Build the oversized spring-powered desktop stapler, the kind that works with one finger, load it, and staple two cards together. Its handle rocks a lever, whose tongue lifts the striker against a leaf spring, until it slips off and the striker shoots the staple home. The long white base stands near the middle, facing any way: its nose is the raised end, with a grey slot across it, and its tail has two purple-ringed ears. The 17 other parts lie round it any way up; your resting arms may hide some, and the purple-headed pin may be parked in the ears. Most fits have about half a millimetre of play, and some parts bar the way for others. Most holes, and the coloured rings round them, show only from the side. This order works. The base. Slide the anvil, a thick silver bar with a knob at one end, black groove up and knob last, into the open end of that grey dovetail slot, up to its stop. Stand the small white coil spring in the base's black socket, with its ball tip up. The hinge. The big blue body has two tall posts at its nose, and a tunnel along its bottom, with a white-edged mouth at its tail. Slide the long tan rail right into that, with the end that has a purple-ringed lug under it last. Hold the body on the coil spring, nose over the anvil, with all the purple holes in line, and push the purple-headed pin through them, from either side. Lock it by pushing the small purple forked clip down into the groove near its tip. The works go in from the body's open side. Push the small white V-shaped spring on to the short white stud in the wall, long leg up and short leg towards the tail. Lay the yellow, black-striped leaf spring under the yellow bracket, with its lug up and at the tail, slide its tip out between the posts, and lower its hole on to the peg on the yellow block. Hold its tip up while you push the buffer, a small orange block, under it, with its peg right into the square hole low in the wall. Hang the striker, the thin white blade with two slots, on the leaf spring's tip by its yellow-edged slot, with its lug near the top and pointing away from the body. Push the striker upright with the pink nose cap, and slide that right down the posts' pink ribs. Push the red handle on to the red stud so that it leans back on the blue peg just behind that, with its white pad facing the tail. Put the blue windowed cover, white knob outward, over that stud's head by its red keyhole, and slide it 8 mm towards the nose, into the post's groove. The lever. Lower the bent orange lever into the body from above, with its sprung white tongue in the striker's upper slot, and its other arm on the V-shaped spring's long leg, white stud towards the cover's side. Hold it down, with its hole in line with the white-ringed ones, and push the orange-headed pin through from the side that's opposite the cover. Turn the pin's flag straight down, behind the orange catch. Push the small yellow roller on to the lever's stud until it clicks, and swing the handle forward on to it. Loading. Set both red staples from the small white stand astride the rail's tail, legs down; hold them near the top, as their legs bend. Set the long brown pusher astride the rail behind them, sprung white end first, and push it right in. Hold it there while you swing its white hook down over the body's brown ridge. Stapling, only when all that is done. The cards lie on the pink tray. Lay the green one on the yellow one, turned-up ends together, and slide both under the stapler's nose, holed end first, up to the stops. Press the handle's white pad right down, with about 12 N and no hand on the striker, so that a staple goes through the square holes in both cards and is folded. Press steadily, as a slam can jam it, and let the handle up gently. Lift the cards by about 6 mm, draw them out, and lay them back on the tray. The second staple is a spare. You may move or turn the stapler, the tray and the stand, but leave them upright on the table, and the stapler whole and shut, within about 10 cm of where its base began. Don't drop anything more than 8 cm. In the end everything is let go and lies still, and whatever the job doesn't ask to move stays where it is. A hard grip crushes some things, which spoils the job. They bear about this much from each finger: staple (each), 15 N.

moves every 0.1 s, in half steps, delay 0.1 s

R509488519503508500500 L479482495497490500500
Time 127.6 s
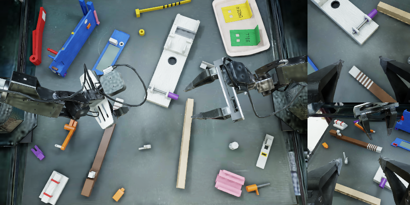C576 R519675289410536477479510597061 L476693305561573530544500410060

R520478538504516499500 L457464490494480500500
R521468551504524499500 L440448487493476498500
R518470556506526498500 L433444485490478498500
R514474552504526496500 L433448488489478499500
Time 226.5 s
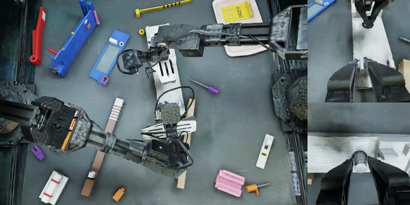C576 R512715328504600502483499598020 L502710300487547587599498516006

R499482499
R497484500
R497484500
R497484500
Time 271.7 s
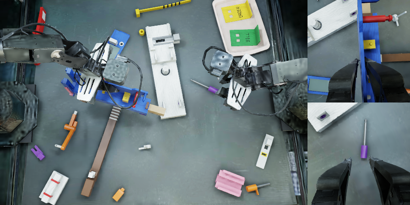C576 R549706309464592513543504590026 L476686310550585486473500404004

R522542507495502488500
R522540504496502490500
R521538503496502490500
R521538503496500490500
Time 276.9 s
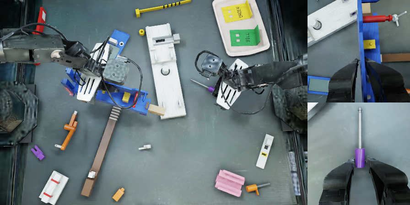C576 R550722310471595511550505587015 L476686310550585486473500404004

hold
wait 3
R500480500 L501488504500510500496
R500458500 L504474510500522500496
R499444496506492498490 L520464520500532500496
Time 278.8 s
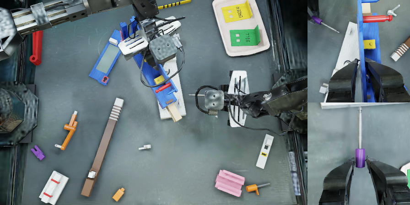C576 R549712306464586535500462593015 L510675319522586454410499456004

R500526500523470501490 L553502520499538499496
R505522503516480499490 L542518517499538499496
R507514502507490499490 L532526512499536499496
R511510503 L517516504499524499496
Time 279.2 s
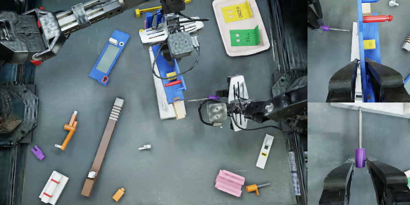C576 R548715307458582538489454588015 L519680322511586450403498477004

R511510503 L507516499497514497496
R511510503 L503512497499508496496
R510508505 L500516497499504496496
R508508503 L496514496
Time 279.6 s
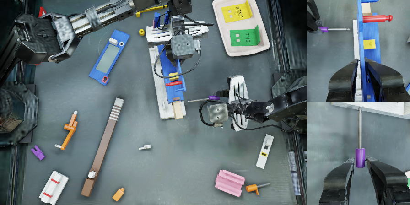C576 R549715307458582538489454588015 L520684322509586450402500482004

R507504502 L495508497
L496502496
L496500496
L495502497
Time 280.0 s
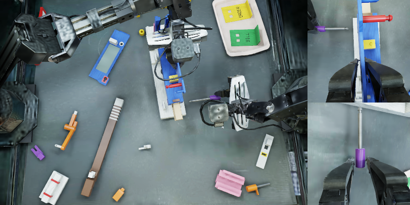C576 R549716307458582538488453588015 L520688322509586449402499482004

L493502495
L493500495
L496492496
L496484496
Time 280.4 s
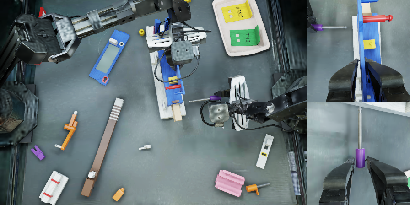C576 R550716307458583538489454588015 L520691322508586449402499482004

L495482497
L496482496
L493484495
L496484496
L497484497
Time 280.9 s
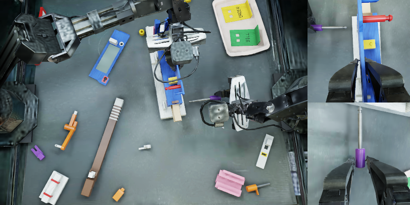C576 R550716307459583538489454588015 L520691322508586449402499482004

L499484499
L500484497
L500492500
L501496499
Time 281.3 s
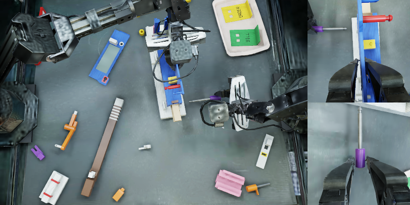C576 R550716307459583538489454588015 L520689322509586449402500483004

hold
hold
R492500500500498503490 L499508499500502503496
R487502501 L497514500
R490502501498498504490 L497516500
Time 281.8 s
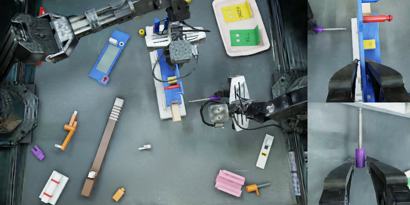C576 R549716307457582538487453587015 L519689321508585449401499483004

R487504504498500504490 L499514501
R484502503498500507490 L500510500
R484504506498500507490 L500508503
R484504506498498507490 L501506501
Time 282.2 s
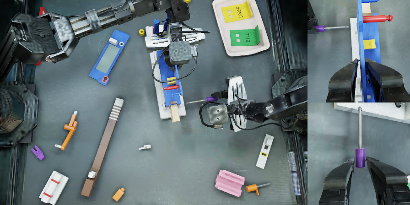C576 R546716306453581536488454588015 L519690321508585448401499483004

R490506506 L501504501
R498506507 L501504501
R501504504 L501504501
R504506507 L500506500
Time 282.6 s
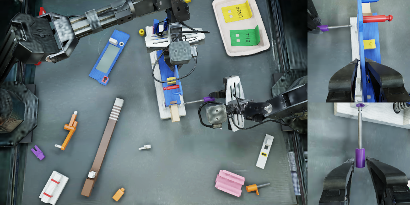C576 R544716306451580535487454588015 L519690321508586449401499483004

R502504506 L501504499
R502504506 L500504500
R502504506 L500504500
R501504504
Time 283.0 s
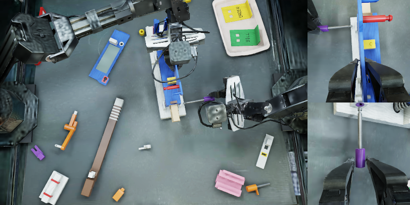C576 R544716307451580535488454588015 L519690321508586449401499483004

L500504500
hold
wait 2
L500506500500502503496
L501508499
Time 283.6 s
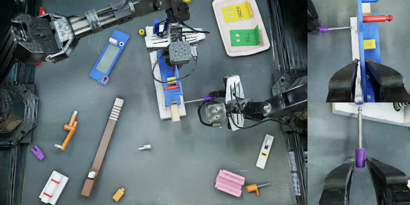C576 R545717307452580535488454588015 L519690321507586449401499484004

L500512497
L500514500
L500518500
L499522499
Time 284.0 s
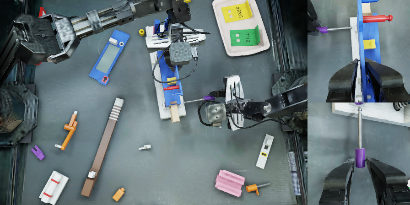C576 R545717307452580535488454588015 L520690321507586449401499484004

L497520500
L496516498
L496514498
L494514500
L497514500
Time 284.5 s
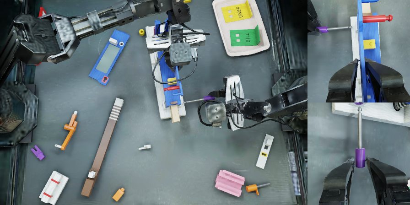C576 R545717307452580535488454588015 L520692321507586449401499484004

L497510500
L497508500
hold
hold
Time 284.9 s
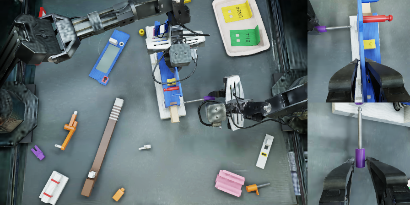C576 R545717307452580535488454588015 L519693321506586449401498484004

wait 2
R499498499 L500502500
R496498498 L499508499
R495500497 L499510501
R490498495 L500512500
R490498495 L500512500
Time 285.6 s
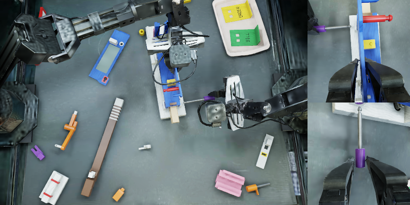C576 R545717307452580536488454588015 L519694321506586449401498484004

R492498497 L500514500
R493496498 L500510500
R495496497 L500504500
R493496498
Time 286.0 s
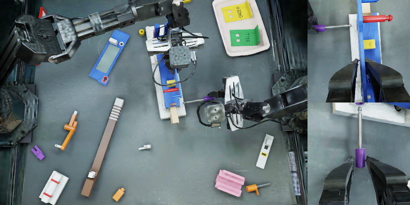C576 R544717307452580536488454588015 L519696321506586449401498484004

R492496497
R497498497
hold
hold
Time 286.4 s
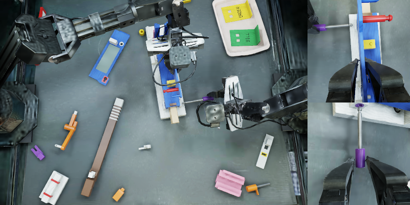C576 R544717307452580535488454588015 L519696321506586449401498484004

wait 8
R497498500499500501490
R499496499
R496498498
R493498498
R492498500
R492500500
R492502500
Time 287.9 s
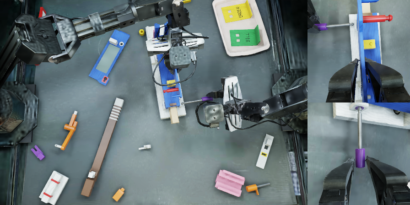C576 R543716306452580535489455588015 L519696321506586449401498484004

R490500498
R489498497
R492498497
R493498498
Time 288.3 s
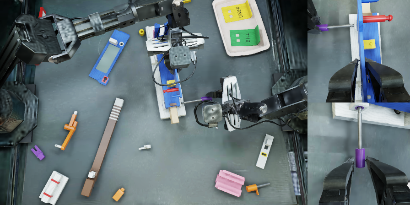C576 R542717307452580536489454588015 L519696321506586449401498484004

R493496498
R495498497
R493496498
R494496500
R495496497
R496496498
R496496498
hold
hold
hold
hold
R497498497
R499498499
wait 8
R497500500487500498490
R494500500476500497490
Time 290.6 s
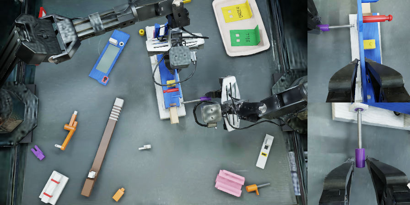C576 R542717306452581534489456589015 L519696321506586449401498484004

R493500495472498496490
R495500497473500497490
R497502497483502499490
R496502498492504500490
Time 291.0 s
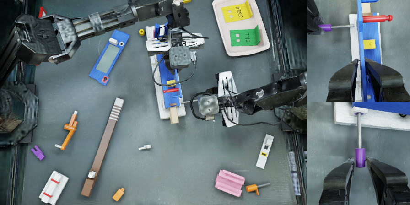C576 R540717306454586522487468594015 L519696321506586449401498484004

R496502498503502500490
R493502498513500502490
R494502500521500503490
R493502501528498504490
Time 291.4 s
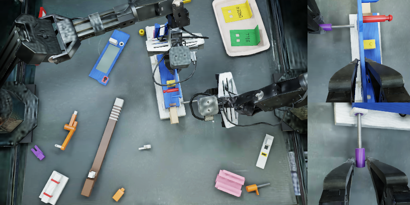C576 R540716305453584528489463592015 L519696321506586449401498484004

R496502501521496503490
R496500501511496501490
hold
hold
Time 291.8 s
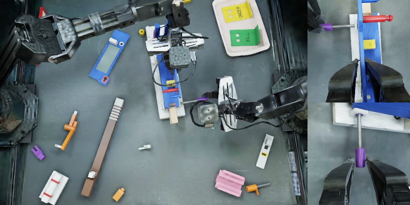C576 R539716306452580534489455589015 L519696321506586449401498485004

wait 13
R493504501492500497490
R489504499480500496490
R483504499475500496490
R485502498475502499490
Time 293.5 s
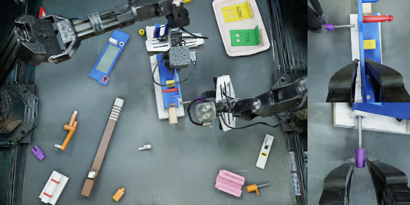C576 R537716305453584528487462592015 L519696321506586449401497485004

R489504499480504499490
R486504496486502499490
R485502498494502500490
R482502498
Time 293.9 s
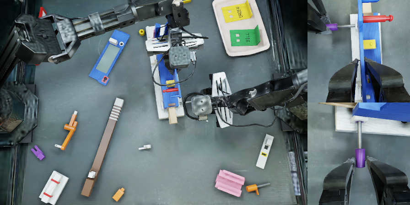C576 R536717305454586522487469594015 L519696321506586449401497485004

R480502496507498502490
R479500497514498504490
R482498500522498504490 L507500502
R484496501527498506490 L507500502
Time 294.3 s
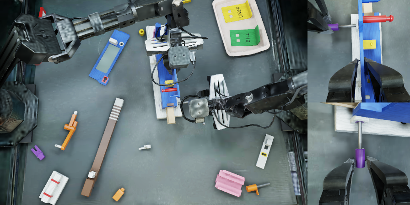C576 R534717305454584529489463592015 L518696321505586448401496485004

R487496501520496504490 L507500502
R487498501510494502490 L508498503
R489496499503494500490 L508500500
R489498499 L508500500
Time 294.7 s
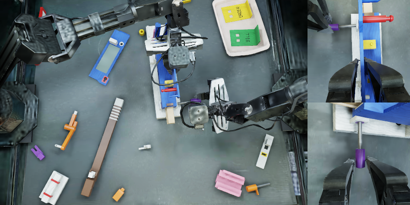C576 R534717305453581535490456589015 L518696321504586448401496486004

R489496499 L508500500
R490498501 L508500500
R490498501 L508500500
R489496499 L508500500
R489496499 L508500500
R490498501 L508500500
R489498499 L508500500
R489496499 L510498502
R489498499 L508500500
R489496499 L508500503
R487496498 L508500500
R490498498 L508500500
R493496498503500500490 L506500500503500495496
R497496497503504497490 L503496500503500492496
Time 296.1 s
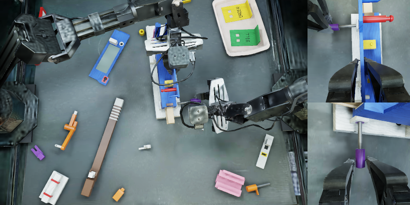C576 R534717305453581535490456589015 L518696321505586449401497486004

R500498494504506496490 L499498499503502492496
R503498495503508495490 L496496498503504492496
R503498497502506496490 L499496499503502495496
R504502499
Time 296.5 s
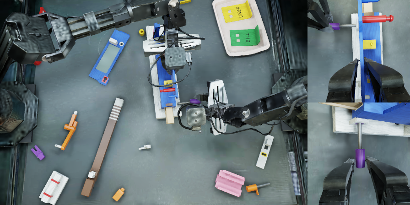C576 R534716304456581539492454588015 L517696321508586450401501486004

R504504499
R504504502
R504504502
R504504502
R504502502
R504504499
R504504502
R503502500
R504504502
R503502500
R504504502
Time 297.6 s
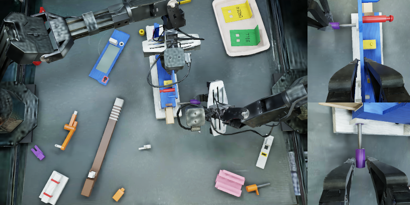C576 R534716304457581539493454589015 L517696321508586450401501487004

hold
R500502500489500499490
R499502501477502499490
R497502500475502499490
R496502498477502499490
R497500500497502500490
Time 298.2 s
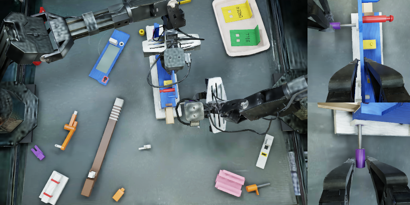C576 R533716303458586529492465593015 L517696321508586450401501487004

R497502500515500502490
R493500498530500503490
R493500501532500503490
R490500501525498501490
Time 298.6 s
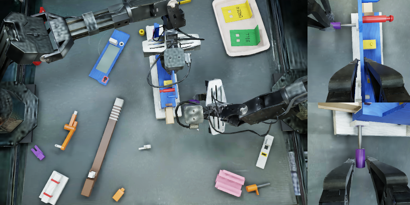C576 R533716304457581540493453588015 L517696321508587450401501487004

R492500500514498501490
R493500498497500500490
R494500500486500499490
R496500501487500501490
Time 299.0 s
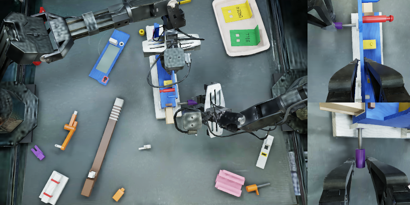C576 R532716304457580541492451587015 L517696321508587450401501487004

R496500498493500501490
hold
hold
hold
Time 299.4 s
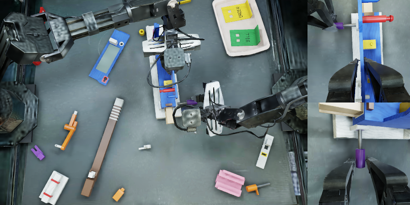C576 R531716304457581539493454588015 L517696321508587450401501487004

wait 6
R497498500489500499490
R494500500477500499490
R490500495475502499490
R489500497477502499490
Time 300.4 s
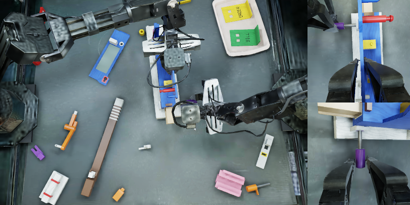C576 R531717303458585531491462592015 L517696321508587450401501487004

R486498496497502500490
R485500498515502502490
R483498499528500504490
R484498501534500505490
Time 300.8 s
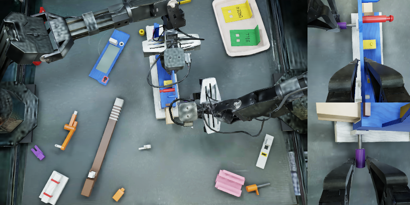C576 R529717303458584535492459591015 L517696321508586450401501487004

R486498499525498504490
R486500499517498501490
R489500499500500500490
R490498501489500499490
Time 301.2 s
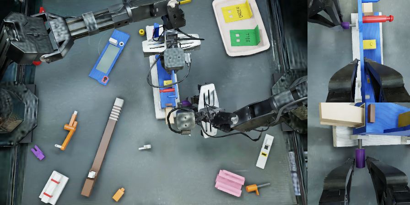C576 R527716304457579543493450586015 L517696321508586450401501487004

R493500501489500499490
R494498500
R494498500
hold
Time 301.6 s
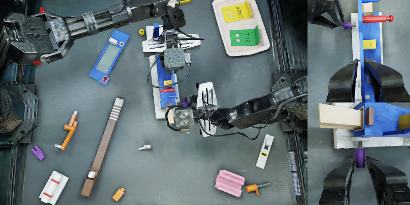C576 R527716303457582539492454588015 L517696321508587450401501487004

R497498500
R497498500
R497498500
R497498500
hold
hold
R497498500
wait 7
R495498497490500501490
R493498498477500499490
R490500498475500499490
R490500498477502499490
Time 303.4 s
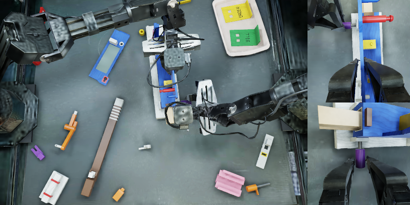C576 R527717303458585531492462592015 L517696321508586450401501487004

R490502498499502501490
R487500498517500504490
R487500501530498503490
R490498501534498502490
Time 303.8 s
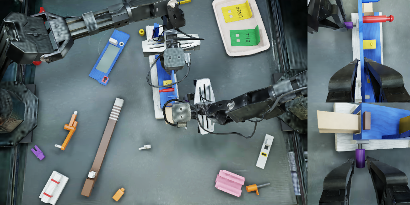C576 R525716303457583535493459591015 L517696321508587450401501487004

R490500501525498501490
R490500501517498501490
R492500500501498501490
R493500501489500499490
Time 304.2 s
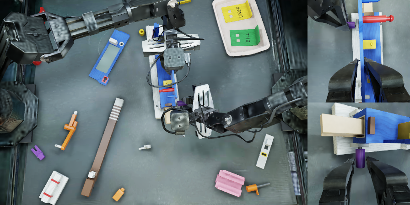C576 R524716303457579543493450586015 L517696321508587450401501487004

R496500501489500499490
R497500500494500500490
hold
hold
